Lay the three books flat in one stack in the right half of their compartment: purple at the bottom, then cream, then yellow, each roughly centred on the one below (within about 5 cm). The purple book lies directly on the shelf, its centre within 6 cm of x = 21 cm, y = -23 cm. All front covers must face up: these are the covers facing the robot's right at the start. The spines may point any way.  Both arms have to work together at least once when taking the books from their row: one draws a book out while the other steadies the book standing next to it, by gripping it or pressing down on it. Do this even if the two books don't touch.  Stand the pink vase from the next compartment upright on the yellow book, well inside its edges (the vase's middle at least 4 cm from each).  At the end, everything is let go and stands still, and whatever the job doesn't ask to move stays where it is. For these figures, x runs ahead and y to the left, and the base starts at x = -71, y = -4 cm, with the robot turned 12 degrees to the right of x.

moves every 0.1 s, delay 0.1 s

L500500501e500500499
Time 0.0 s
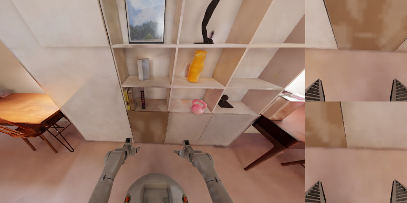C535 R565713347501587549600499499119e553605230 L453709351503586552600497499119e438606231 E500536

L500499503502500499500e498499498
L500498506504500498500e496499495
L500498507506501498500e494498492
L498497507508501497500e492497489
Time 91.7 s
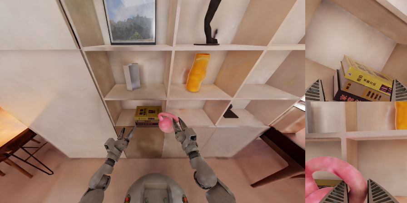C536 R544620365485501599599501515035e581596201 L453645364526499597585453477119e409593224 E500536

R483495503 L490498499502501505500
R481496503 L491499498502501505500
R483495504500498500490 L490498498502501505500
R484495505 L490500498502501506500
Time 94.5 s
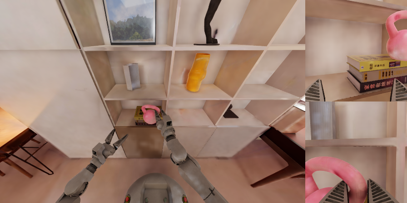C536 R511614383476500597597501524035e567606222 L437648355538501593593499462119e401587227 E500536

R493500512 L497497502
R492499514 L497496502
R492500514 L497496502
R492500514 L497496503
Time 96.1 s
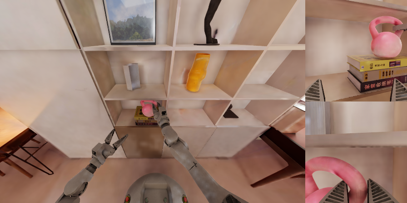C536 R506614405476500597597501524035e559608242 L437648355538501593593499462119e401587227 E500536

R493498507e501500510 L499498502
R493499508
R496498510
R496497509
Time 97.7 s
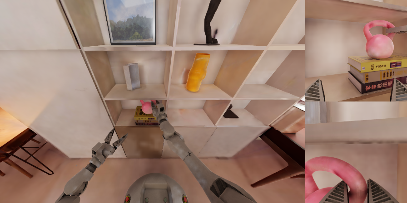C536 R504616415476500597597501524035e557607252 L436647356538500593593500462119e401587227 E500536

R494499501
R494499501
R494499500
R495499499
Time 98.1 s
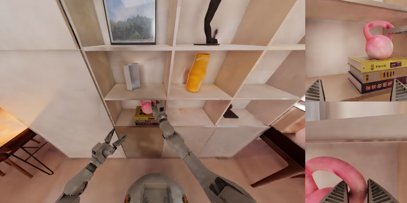C536 R504616415476500597597501524035e556606252 L436647356538500593593500462119e401587227 E500536

R495500499
R495501499
R495501499
R495501499
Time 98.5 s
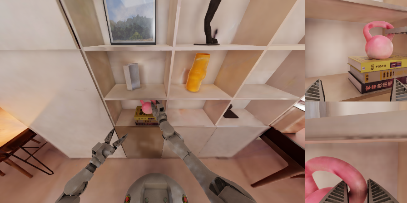C536 R504616415476500597597501524035e556606252 L436647356538500593593500462119e401587227 E500536

R494502499
R494503499
R495502499
R495502499
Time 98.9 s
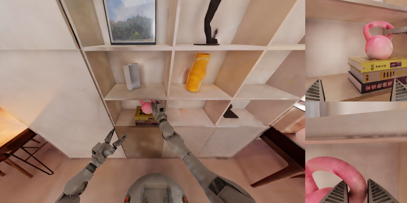C536 R504616415476500597597501524035e556606253 L436647356538500593593500462119e401587227 E500536

R495502499
R495502499
R495502499
R495502499
R496502499
R497502499
R498502499
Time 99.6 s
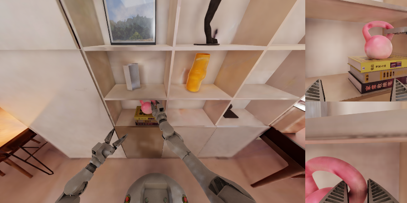C536 R503616415475500597597501525035e556606253 L436647356538500593593500462119e401587227 E500536

R499502499
R500502500
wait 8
R500501499500500499522
R500501499500500499522
R500502500500500500520
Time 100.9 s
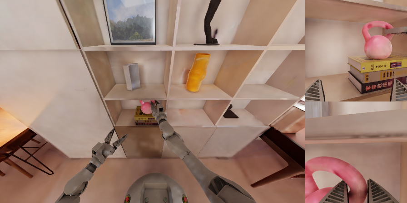C536 R502616415475500597597501525035e556606253 L436647356538500593593500462119e401587227 E500536

R501500500
R502497500
R502496501
R502496501
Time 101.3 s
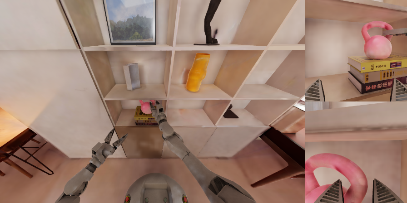C536 R502618415475500597597500525054e556606252 L436647356538500593593500462119e401587227 E500536

R503496495
R505496490
R506498486
R507501486
R508501486
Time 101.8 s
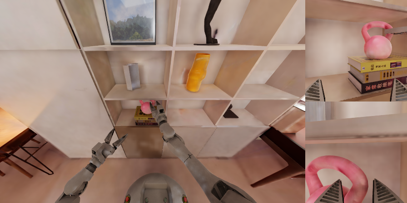C536 R502617411474500597597501526054e557607249 L436647356538500593593500462119e401587227 E500536

R508501485
R507500490
R507500490
R508499488
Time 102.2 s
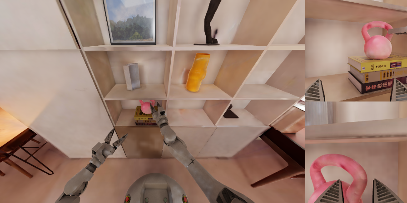C536 R503617406474500597597501526054e559607245 L436647356538500593593500462119e401587227 E500536

R509500486
R509501485
R509501485
R509500486
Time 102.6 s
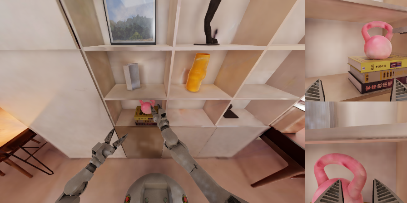C536 R504617401474500596596501526054e561608240 L436647356538500593593500462119e401587227 E500536

R509500488
R509499489
R509497490
R508496491
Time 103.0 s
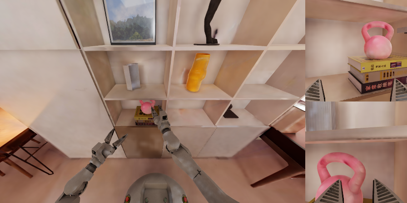C536 R506617396474500596596501526054e563608235 L436647356538500593593500462119e401587227 E500536

R508497491
R508497492
R508498493
R507498494
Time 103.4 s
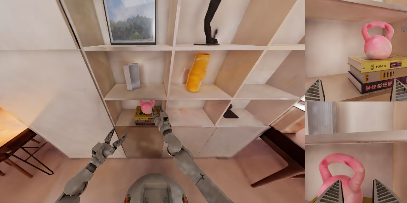C536 R507616393474500596596501526054e565607232 L436647356538500593593500462119e401587227 E500536

R507498495
R507497495
R507498497
R507495494
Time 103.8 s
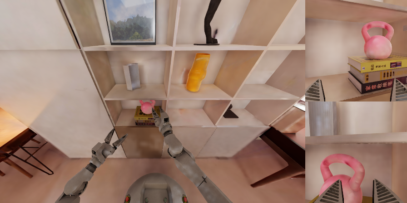C536 R507615390474500596596501526054e566607230 L436647356538500593593500462119e401587227 E500536

R508492491
R508490489
R507494493
R506497497
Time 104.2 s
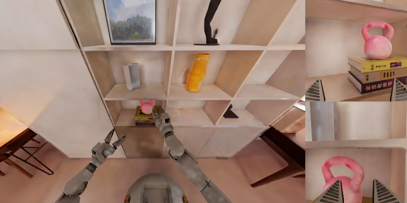C536 R508613387474500596596501526054e567607227 L436647356538500593593500462119e401587227 E500536

R506499500
R506499501
R506499501
R506499501
R506499501
R505499501
R503498500
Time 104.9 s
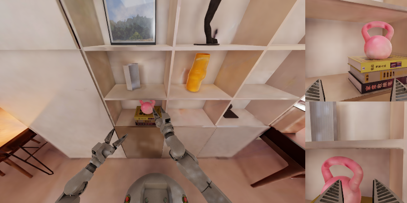C536 R509613387474500597597501526054e568606226 L436647356538500593593500462119e401587227 E500536

R502498500
R502498500
R502499500
R502499500
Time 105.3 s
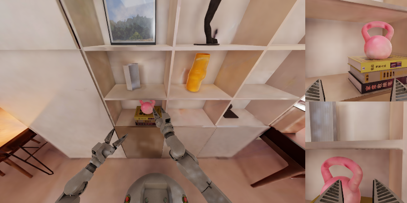C536 R509613387474500597597501526054e568606226 L436647356538500593593500462119e401587227 E500536

hold
hold
hold
hold
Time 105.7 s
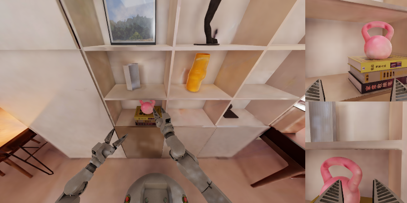C536 R509612386475500597597501525054e568606226 L436647356538500593593500462119e401587227 E500536

hold
hold
hold
hold
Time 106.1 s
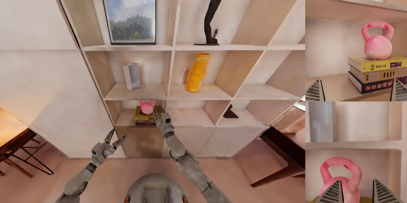C536 R510612387475500597597501525054e568606225 L436647356538500593593500462119e401587227 E500536

done
